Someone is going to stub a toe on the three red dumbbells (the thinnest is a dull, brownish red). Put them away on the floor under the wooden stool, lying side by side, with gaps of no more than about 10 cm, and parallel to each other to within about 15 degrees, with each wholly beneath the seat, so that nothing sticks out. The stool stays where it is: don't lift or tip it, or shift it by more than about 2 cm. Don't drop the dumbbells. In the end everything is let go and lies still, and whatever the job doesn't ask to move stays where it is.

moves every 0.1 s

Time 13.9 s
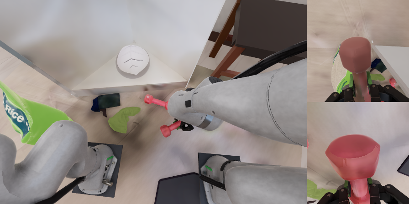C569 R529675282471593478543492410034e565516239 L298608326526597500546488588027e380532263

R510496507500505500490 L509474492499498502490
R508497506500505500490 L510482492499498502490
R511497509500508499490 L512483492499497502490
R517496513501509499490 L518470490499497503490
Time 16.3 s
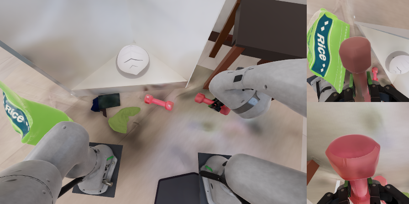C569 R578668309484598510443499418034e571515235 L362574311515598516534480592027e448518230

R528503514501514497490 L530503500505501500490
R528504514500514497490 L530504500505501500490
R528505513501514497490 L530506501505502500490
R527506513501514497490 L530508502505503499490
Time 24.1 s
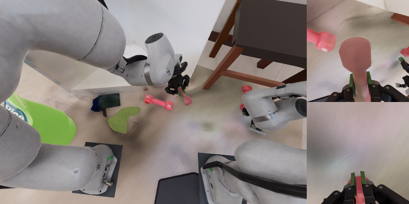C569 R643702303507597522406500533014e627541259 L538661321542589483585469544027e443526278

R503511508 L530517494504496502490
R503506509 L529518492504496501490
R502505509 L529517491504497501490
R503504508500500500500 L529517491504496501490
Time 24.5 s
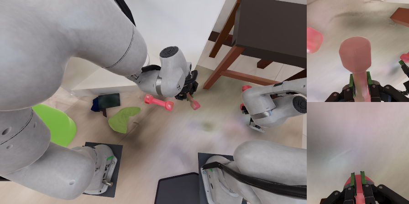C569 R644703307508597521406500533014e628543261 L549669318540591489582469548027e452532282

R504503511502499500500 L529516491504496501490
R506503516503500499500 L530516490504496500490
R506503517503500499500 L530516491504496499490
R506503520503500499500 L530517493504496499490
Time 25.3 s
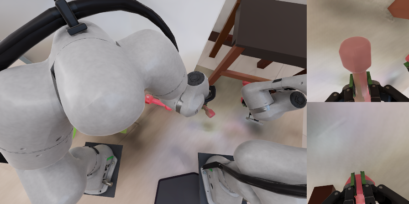C569 R649703319510595529406500533014e631548263 L572684311540591501577466554027e475545279

R506503520504500499500 L531514506502496499490
R505503517503500500500 L526513511501497500490
R505503516503499500500 L525510511500498500490
R504502515503499500500 L518510510
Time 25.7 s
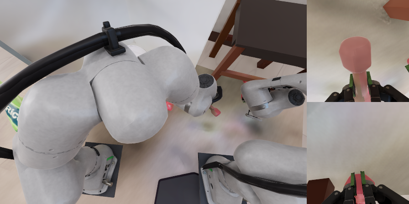C569 R651703326512593534405500532014e633551264 L584691315540592503574466558027e485555278

R504503513 L513512510500499499490
R503503511502500500500 L508513506
R503503512502500499500 L507512504
R503503511 L506508503501500499490
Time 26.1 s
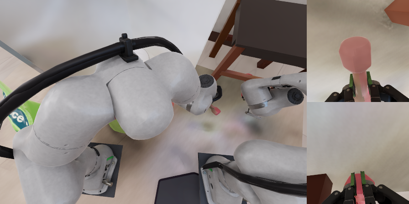C569 R653703330513592536405501532014e634553265 L586697318540592503573466560027e488562279

R503503511502500500500 L505508502
R503503511 L504508501
R503504511502500500500 L503509500
R502503507 L503503500
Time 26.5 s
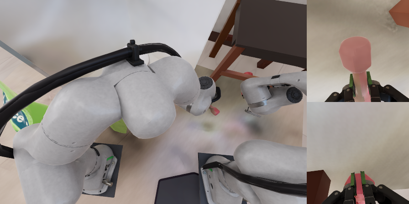C569 R654703333513592538405500533014e634554265 L587702319540592503573466560027e489566280

R501503505 L502502500
R501503503 L503502500
R501503504 L502505499
R501503504 L502505499
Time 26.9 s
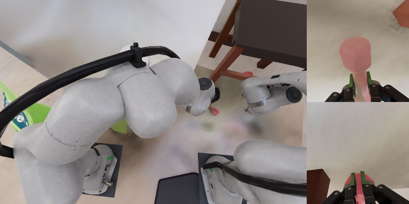C569 R654703334514591539405501533014e634554265 L587704319540592504573466560027e490568280

R500503502 L502503499
R500504501 L503503499
R500504501 L503502499
R500503501 L503500499
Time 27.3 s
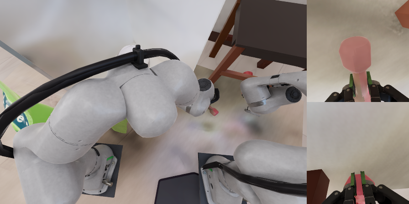C569 R654704335514591539405500533014e635555266 L587706319540592504572466560027e490569281

L501499498
L501499498
L501499498
L501499498
L501499498
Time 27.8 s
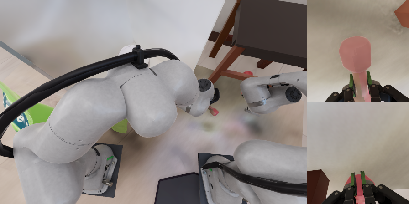C569 R654704335513591539405500532014e635555266 L588706319541591504573465559027e490570281

hold
hold
hold
hold
R498498494 L499499500500499500514
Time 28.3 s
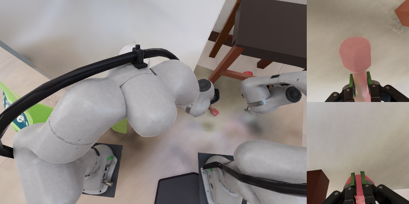C569 R654704335513591539405500532014e635555265 L588706319541591504572465559027e490569281

R495495488 L499498500500499500514
R490492480501498500500 L499497500500500501515
R486490477501497500500 L497501498499500501507
R484491480501496500500 L493496499
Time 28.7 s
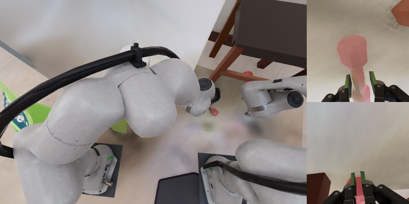C569 R651702330513591539405500530014e636553261 L588704319541591504572465559041e490568281

R481492484500494500500 L489487498
R477492489500492500500 L483477496
R477493490500492500500 L479473495500500502500
R486495494501495500500 L484485496
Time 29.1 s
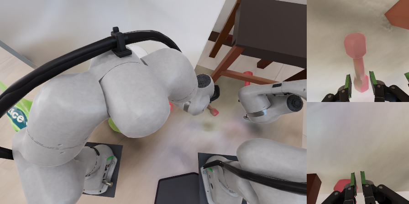C569 R643700326509591540402500520014e636550258 L583695318541591504572465559041e486559280

R489497496501496500500 L483487494
R487497496500494500500 L480485493501498502500
R482497495500493500500e496495500 L473476492
R489497496500496500500 L482484494
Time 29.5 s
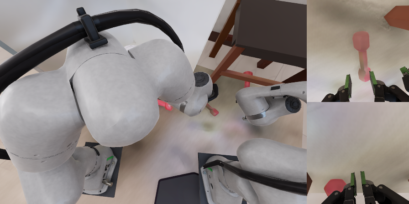C569 R637699325505591542401501511014e635549258 L575685315539592506572465560041e480547275

R488496495500495500510 L481490495500499502500
R484496495500492500510 L478489495
R483496494500493500508 L477483494501499502500
R483495494500493500510 L475482494500499502500
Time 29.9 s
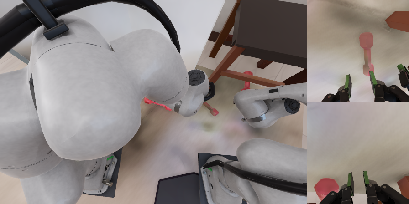C569 R632698324502591542400502501025e634548258 L567678314537592507572466560041e474539272

R479494493500490500510 L475487494500498503500
R474493491500489500516 L471483496500498503500
R476492490500489500509 L471481496
R476493491500489500517 L471482498499500503500
